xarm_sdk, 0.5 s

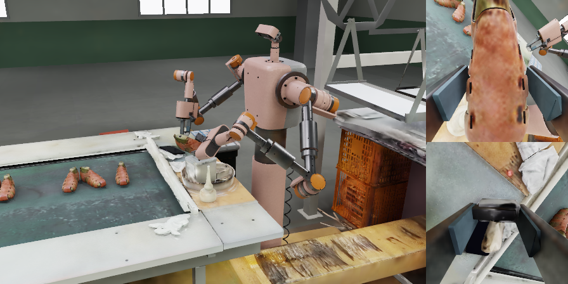R 387 -219 140, 19 20 -96, 80 54 27, 42. L 467 264 237, 20 -87 -45, -71 -44 55, 60. Camera 938 1743 827, -32 -88 -34, -94 34 0
right.set_servo_cartesian([386.7, -219.2, 140.5, 164.4, -3.7, 124.9])
right.set_gripper_position(455)
left.set_servo_cartesian([467.4, 263.9, 236.8, 129.3, -44.8, -17.3])
left.set_gripper_position(654)

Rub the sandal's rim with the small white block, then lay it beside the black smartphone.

right.set_servo_cartesian([323.0, -264.0, 57.1, 179.4, -0.1, 115.7])
right.set_gripper_position(0)
left.set_servo_cartesian([414.6, 391.1, 205.6, 165.9, -48.0, -55.1])
left.set_gripper_position(213)
